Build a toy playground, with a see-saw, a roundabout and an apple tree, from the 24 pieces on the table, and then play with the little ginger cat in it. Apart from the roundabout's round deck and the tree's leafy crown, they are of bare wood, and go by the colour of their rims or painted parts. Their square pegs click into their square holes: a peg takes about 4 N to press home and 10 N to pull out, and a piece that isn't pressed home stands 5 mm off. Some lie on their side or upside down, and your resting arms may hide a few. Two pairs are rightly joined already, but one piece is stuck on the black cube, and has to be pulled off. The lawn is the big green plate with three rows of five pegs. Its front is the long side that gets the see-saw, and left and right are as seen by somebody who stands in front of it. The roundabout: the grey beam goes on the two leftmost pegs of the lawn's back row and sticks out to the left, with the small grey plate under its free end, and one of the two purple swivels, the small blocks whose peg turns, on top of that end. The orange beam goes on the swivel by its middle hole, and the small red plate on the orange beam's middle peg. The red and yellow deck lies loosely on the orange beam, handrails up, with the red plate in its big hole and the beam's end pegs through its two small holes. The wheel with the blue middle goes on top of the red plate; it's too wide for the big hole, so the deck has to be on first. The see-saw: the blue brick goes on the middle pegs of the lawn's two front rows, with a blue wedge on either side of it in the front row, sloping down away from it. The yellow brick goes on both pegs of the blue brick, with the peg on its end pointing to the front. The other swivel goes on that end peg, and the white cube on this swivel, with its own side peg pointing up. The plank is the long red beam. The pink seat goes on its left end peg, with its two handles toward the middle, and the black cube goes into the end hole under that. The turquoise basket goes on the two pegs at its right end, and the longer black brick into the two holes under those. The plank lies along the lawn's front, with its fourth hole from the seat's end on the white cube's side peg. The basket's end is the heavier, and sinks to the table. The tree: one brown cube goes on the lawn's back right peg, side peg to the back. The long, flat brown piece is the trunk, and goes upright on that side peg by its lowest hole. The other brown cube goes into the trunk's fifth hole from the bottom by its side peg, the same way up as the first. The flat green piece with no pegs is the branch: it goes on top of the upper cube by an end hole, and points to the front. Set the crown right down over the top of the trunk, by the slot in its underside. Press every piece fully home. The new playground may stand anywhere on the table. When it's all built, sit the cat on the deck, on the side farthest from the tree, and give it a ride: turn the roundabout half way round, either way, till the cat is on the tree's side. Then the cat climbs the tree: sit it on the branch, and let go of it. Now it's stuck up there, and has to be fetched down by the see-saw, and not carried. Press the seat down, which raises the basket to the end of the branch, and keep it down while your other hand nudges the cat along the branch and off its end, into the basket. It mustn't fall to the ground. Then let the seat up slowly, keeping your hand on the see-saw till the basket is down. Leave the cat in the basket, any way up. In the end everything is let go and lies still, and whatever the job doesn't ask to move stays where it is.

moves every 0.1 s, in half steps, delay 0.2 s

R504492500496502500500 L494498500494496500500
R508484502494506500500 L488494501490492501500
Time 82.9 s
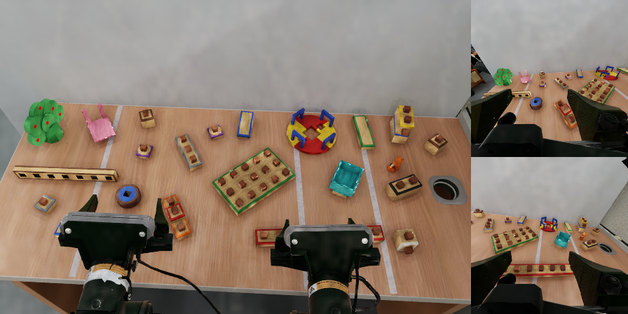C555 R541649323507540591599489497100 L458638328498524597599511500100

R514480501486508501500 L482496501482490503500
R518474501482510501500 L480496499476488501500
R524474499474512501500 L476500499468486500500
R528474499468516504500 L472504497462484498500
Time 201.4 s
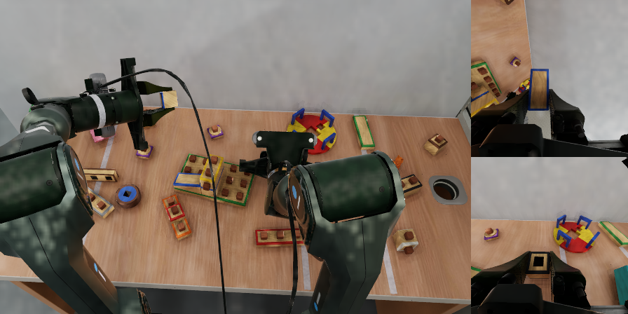C555 R528667374502555584600501497031 L471632383567541562492421561031

R498518498
R496514498
R496508500
R498506498
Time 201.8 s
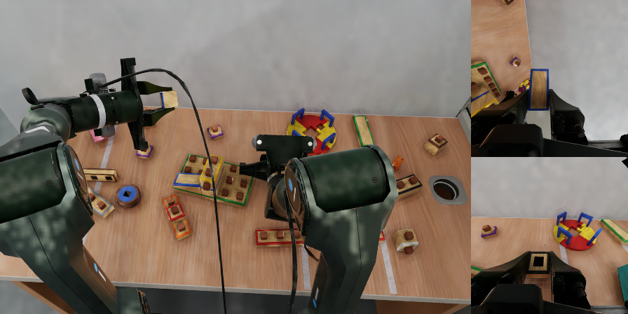C555 R528669374502554584600501497031 L471632383567541562492421561031

R496506498
R496506498
R498504498
R498506496
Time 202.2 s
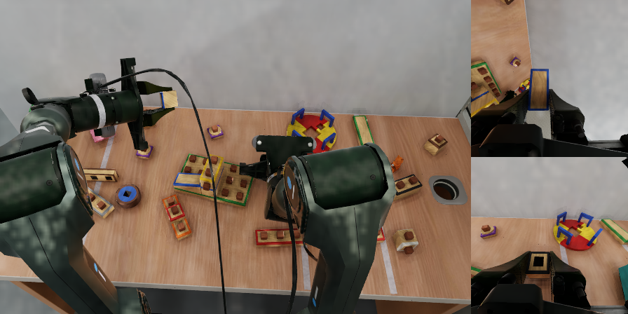C555 R528669375502554584600501497031 L471632383567541562492421561031

R498506496
R500504498
R500504498
R500504498
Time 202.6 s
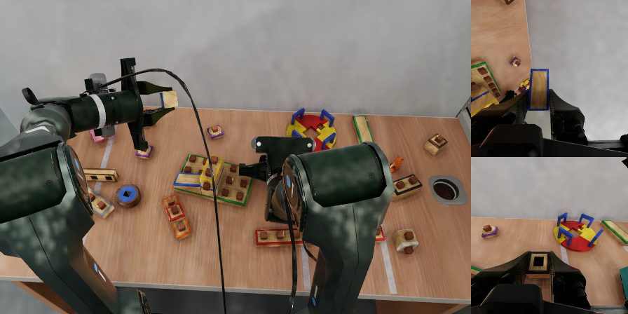C555 R527669375502553585600500498031 L471632383567541562492421561031

R500504498
R500504498
R500504498
R500504498
R500504498
R500504498
R500504498
hold
R500504498498500500523
R500504498498500500523
R498502498498500500520
R500490504
R500484508
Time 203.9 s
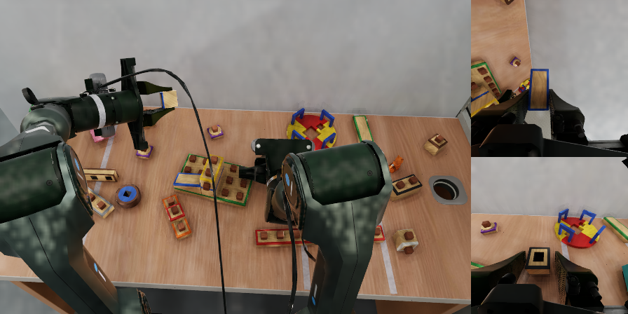C555 R527672373501556583600500498052 L471632383567541562492421561031

R500484508
R502486508
R502486508
R500488506
R499480486
R500474466
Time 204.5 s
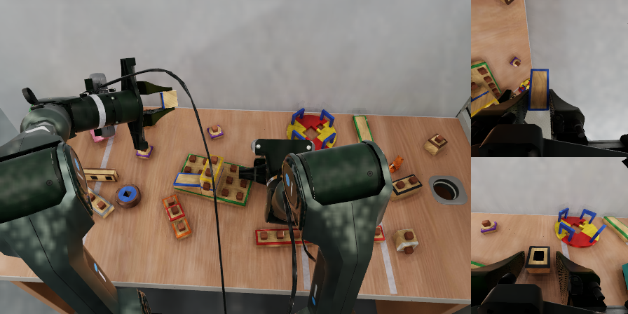C555 R527671373501555584600500498053 L471632383567541562492421561031

R500480466
R502488462
R500494462
R500496460494498498500
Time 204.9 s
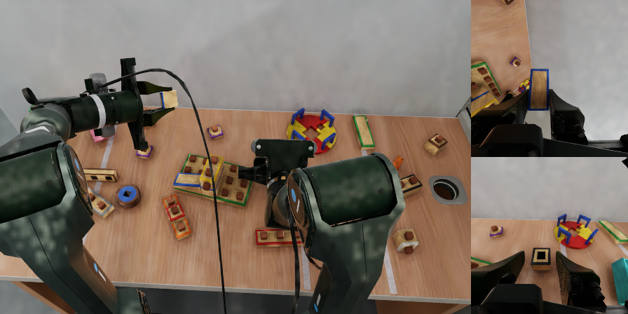C555 R527665370501552586600501498053 L471632383567541562492421561031

R500502468494498498500
R501504472
R501506474498500498500
R501506474
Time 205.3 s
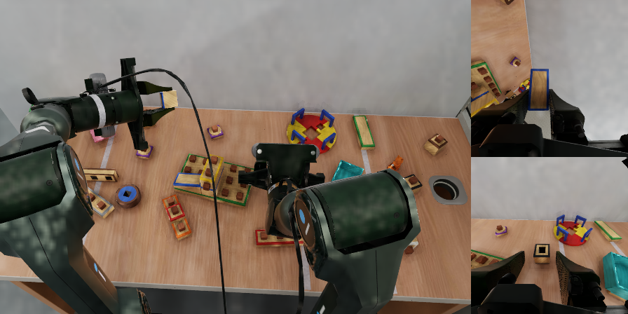C555 R527663366501552586600501498053 L471632383567541562492421561031

R503506474500500498500
R503502478
R503500480502500498500
R501502486
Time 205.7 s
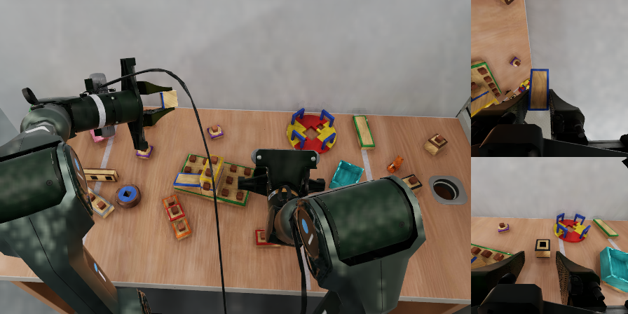C555 R527663362501551586600501498053 L471632383567541562492421561031

R503504490
R504504494
R504504494
R502506494
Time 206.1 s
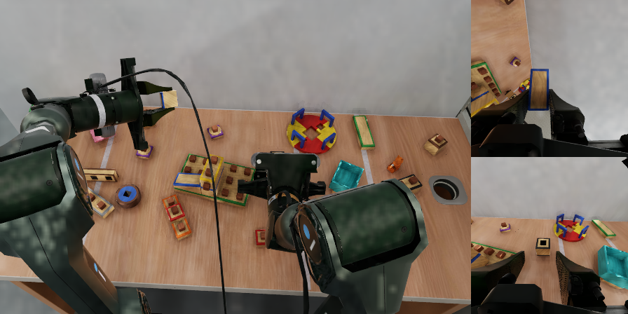C555 R526663361501550586600501498053 L471632383567541562492421561031

R502506494
R502506496
R502504498
hold
hold
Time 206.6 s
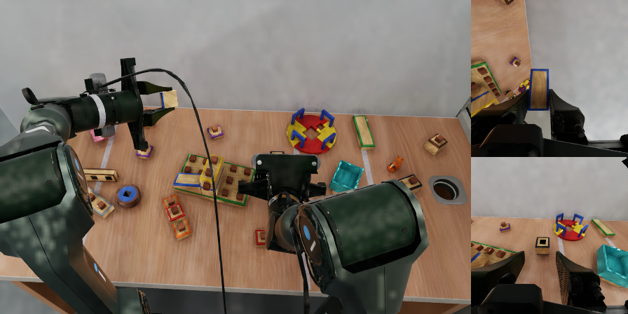C555 R527663361501551586600501498053 L471632383567541562492421561031

R503510514
R503514526500500498500
R504514530
R500508534
R498506532
R498504530
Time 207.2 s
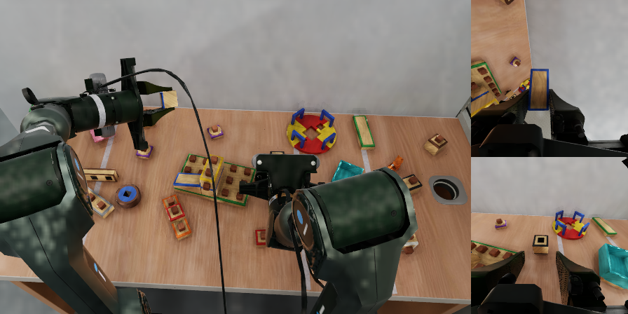C555 R528666363502552585600499498053 L471632383567541562492421561031

R497504528
R497502524
R497502524
R497502524
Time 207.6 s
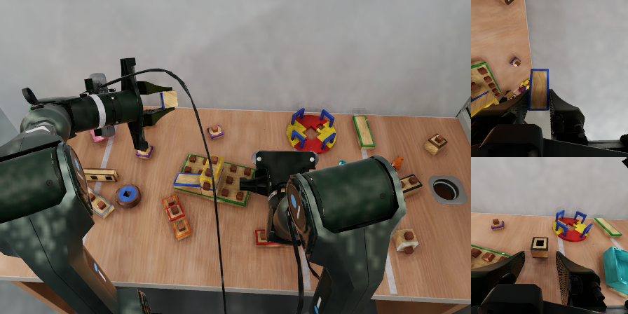C555 R528668366502552585600499498053 L471632383567541562492421561031

R497502524
R497498520
R499496514
R499496512502500502460
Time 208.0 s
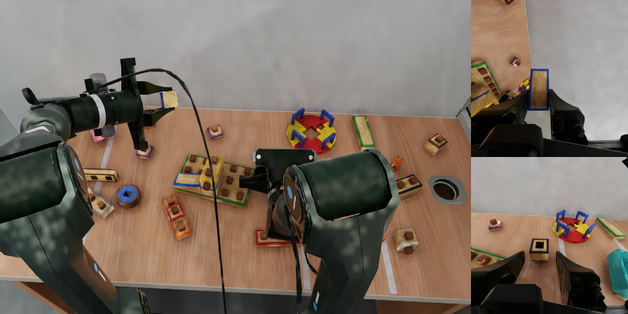C555 R527669368502552585600499498053 L471632383567541562492421561031

R499496510502500502460
R499496510502500502460
R498498508502500500470
R498498506502500500470
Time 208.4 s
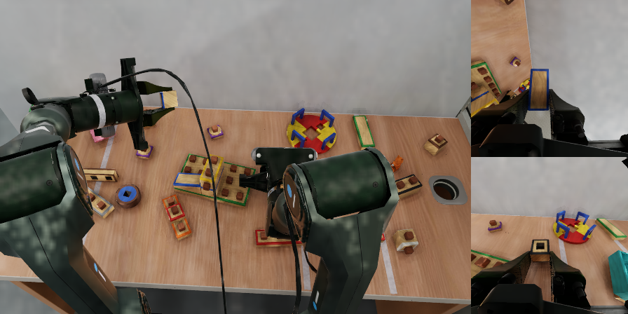C555 R527668368502551586600499498031 L471632383567541562492421561031

R498498504502500500470
hold
hold
hold
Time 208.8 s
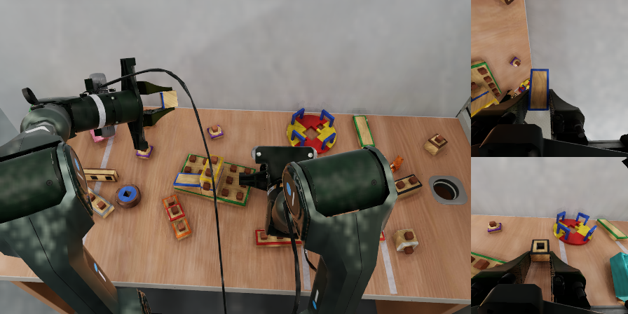C555 R527668369502551586600499498031 L471632383567541562492421561031

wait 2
R500476500502500502490
R500452502504500502490
R504418504513504509490
R508398508521506513490
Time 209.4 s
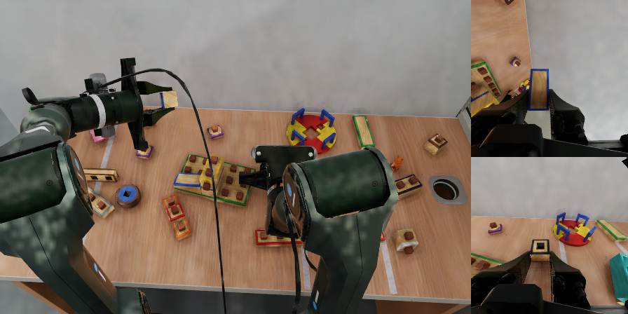C555 R527665370501549587600500498031 L471632383567541562492421561031

R516402503521510519490
R522412501519512521490
R528432497511516525490
R532446494506518530490
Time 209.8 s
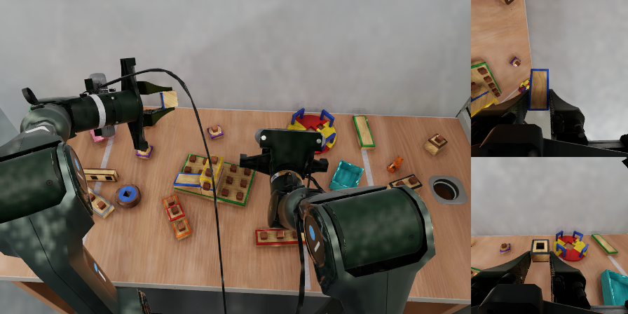C555 R528650371501539592600508496031 L471632383567541562492421561031

R538462490500520534490
R541472488494522538490
R541482486490524543490
R539490486488524545490
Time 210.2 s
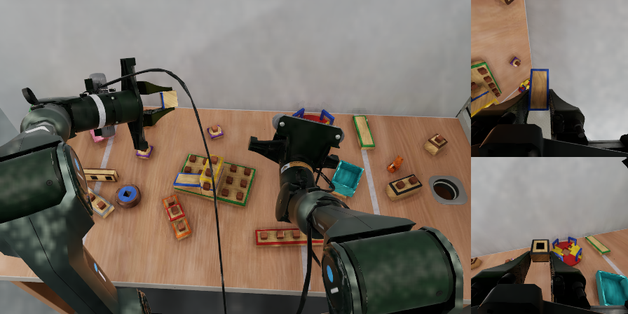C555 R533642370504537593596525486031 L471632383567541562492421561031

R535496484486524545490
R533500482486524545490
R531502480486524543490
R529504478486524543490
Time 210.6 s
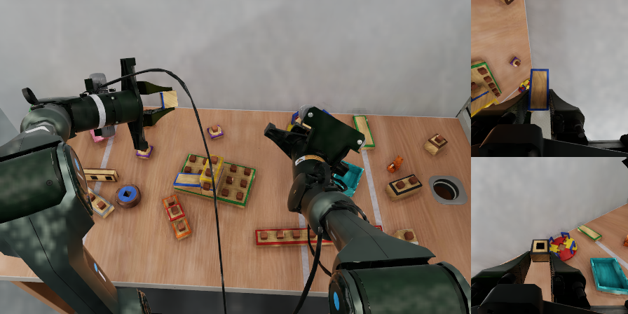C555 R539641369507544590584545471031 L471632383567541562492421561031

R525504477484522545490
R523504475484522545490
R519506475484522545490
R517506473486522543490
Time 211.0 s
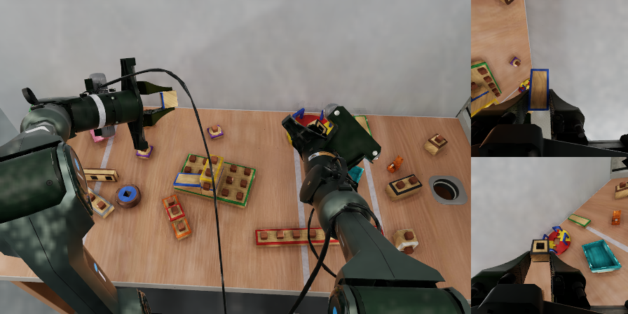C555 R543642366508553585566561456031 L471632383567541562492421561031

R513504473486522543490
R511504471486522545490
R507502472486522545490
R503502472484520545490
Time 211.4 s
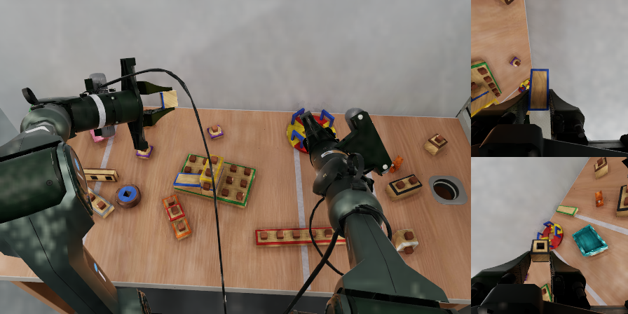C555 R546643362506561579545569443031 L471632383567541562492421561031

R500502470484520543490
R498502470484520543490
R496502468484522543490
R494502468484522543490
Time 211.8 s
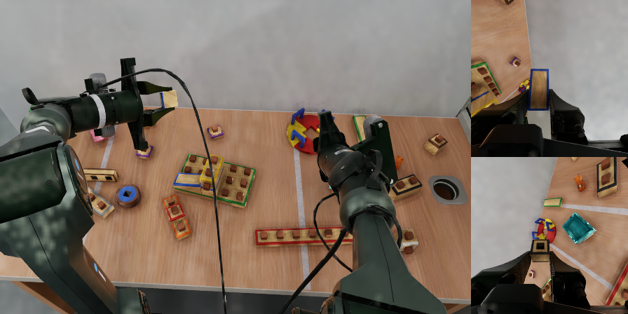C555 R547644358501568573520571433031 L471632383567541562492421561031

R492502470482522543490
R490504470480522545490
R488506471480520545490
R486510471478520545490
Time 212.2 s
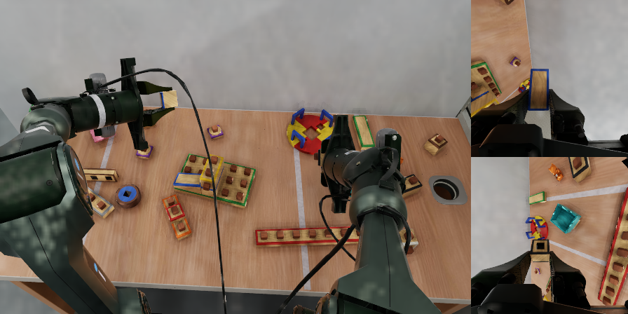C555 R548644354495574567495567425031 L471632383567541562492421561031

R485516473476518543490
R485520473474518543490
R485526475472518544490
R483532477470516542490
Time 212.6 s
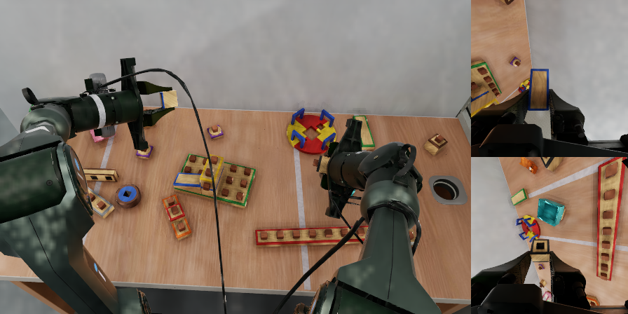C555 R547646350486580559473554420031 L471632383567541562492421561031

R483542479468514542490
R483550481466512540490
R483562481462510538490
R481566481464508536490
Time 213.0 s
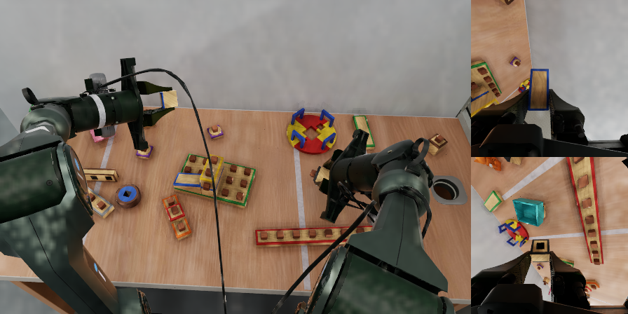C555 R546652347475585547457534416031 L471632383567541562492421561031

R483548483473506527490
R483540485477504523490
R483536487481502521490
R483534487481502519490
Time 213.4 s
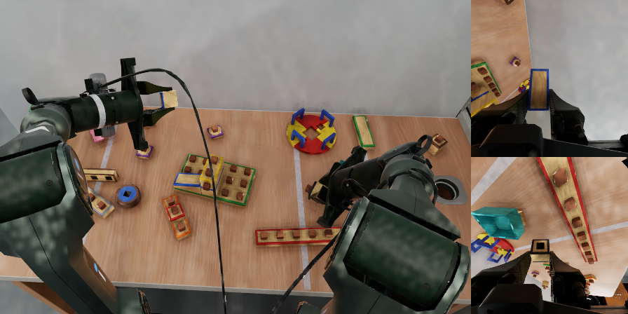C555 R545661345465587534450514414031 L471632383567541562492421561031

R485524487485502517490
R487518491491502513490
R488516493495500510490
R488516493494500508490
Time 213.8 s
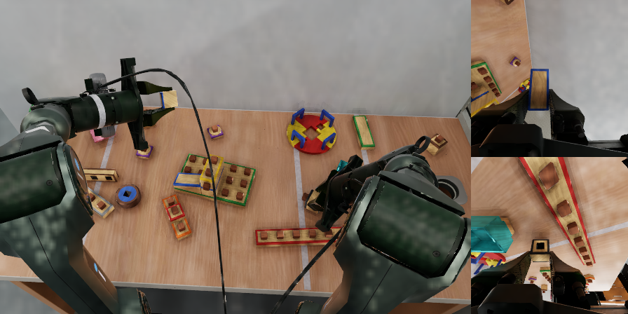C555 R545667344460588528449504414031 L471632383567541562492421561031

R490516493496500508490
R490514493496500506490
R490514493496500506490
R489520491496500506490
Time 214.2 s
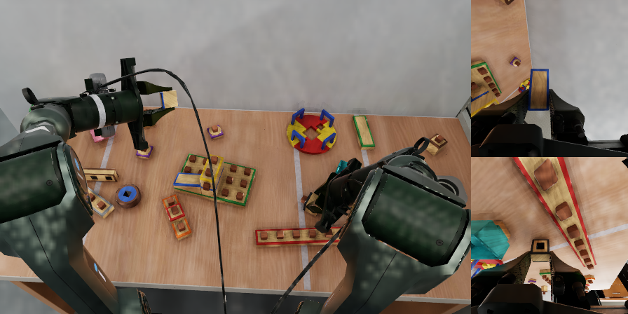C555 R544668344459587527449502414031 L471632383567541562492421561031

R487520491496500506490
R487518489496500506490
R489518489494500506490
R489518487494500504490
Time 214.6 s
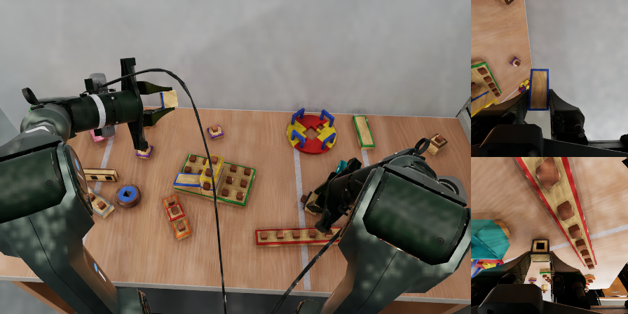C555 R544668345458587527449503414031 L471632383567541562492421561031

R489518487494502504490
R489518487494502504490
R489518487494502504490
R489518487494500504490
R489518487494502504490
R491518486494502504490
R489518487494502504490
R489518487494502504490
R489518487494500504490
R493518490494502504490
R496518496492502506490
R496516494492502506524
R496516494494500504524
R496516494496500504520
